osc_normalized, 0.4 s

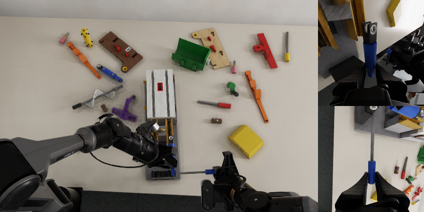R 102 -150 84, 47 22 -85, 86 8 50, 14. L 118 -10 102, -21 -71 -68, 2 -69 72, 20. Camera -3 12 840, 38 3 -93, 5 -100 -1

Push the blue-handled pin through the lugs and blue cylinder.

[0.000, 0.000, 0.000, 0.000, 0.000, 0.000, 1.00, -0.005, 0.005, -0.008, 0.001, -0.002, -0.003, 0.88]
